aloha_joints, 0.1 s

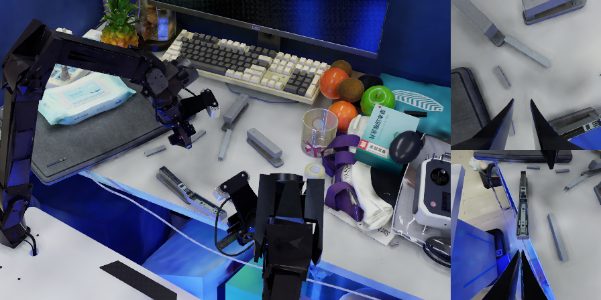R joints 27 83 29 4 -34 -36, 239 -73 43, 20 73 -65, 96 -27 -1, 0. L joints -22 108 75 -36 2 17, 396 144 43, 29 -18 -94, -61 -79 -4, 25. Camera -461 -510 1024, 61 39 -69, 54 -84 0
[-0.383, 1.883, 1.311, -0.623, 0.039, 0.292, 0.29, 0.467, 1.457, 0.511, 0.073, -0.599, -0.626, 0.00]

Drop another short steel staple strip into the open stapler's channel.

[-0.382, 1.950, 1.433, -0.702, 0.011, 0.107, 0.30, 0.467, 1.457, 0.511, 0.073, -0.599, -0.626, 0.00]
